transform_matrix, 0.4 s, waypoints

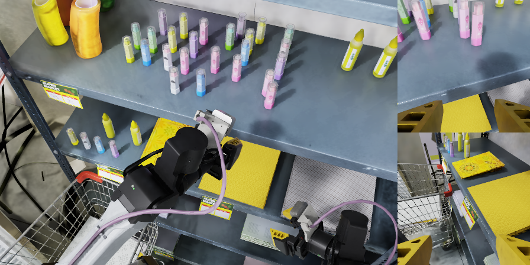R 191 -82 191, 41 84 -35, 90 -44 0, 55. L 250 85 433, 87 -37 -33, -39 -92 1, 44. Camera -223 32 1124, 56 13 -82, 23 -97 0
right matrix: 0.154 0.897 0.413 0.191 0.310 -0.441 0.842 -0.082 0.938 -0.002 -0.346 0.191; gripper: 0.055
left matrix: 0.312 -0.385 0.868 0.250 -0.120 -0.923 -0.366 0.085 0.942 0.010 -0.334 0.433; gripper: 0.044

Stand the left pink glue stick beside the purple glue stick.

right matrix: 0.154 0.898 0.412 0.191 0.309 -0.440 0.843 -0.082 0.938 -0.003 -0.346 0.191; gripper: 0.056
left matrix: 0.335 -0.364 0.869 0.293 -0.130 -0.932 -0.339 0.047 0.933 0.001 -0.359 0.447; gripper: 0.045
